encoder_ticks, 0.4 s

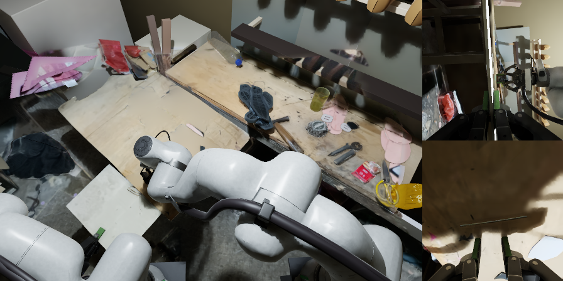R joints 62 41 -10 -99 -10 133 -62, 419 189 26, 14 -21 -97, 80 59 -1, 27. L joints 63 64 24 -127 -69 70 107, 195 501 -22, 85 -52 4, -3 3 100, 4. Camera -1 52 1046, 48 1 -88, -3 -100 -2
2753,2512,1939,925,1931,3562,1337,27,2767,2776,2325,603,1262,2839,3264,4

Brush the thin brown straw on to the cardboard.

2760,2555,1940,955,1928,3578,1365,28,2749,2763,2319,580,1260,2850,3272,0
